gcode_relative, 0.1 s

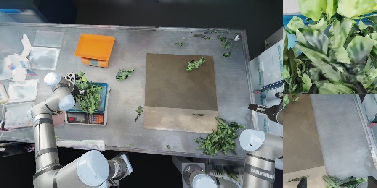R 420 -549 386, 36 -9 -93, -25 -97 0, 87. L 544 489 179, 0 -1 -100, -8 -100 1, 58. Camera 298 6 1137, 25 6 -97, 1 -100 -5

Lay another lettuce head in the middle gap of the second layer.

T1 G91 G1 X0.0 Y0.0 Z0.0 A0.0 B0.0 C0.0 S87.5
T2 G91 G1 X0.0 Y0.0 Z0.0 A0.0 B0.0 C0.0 S63.8
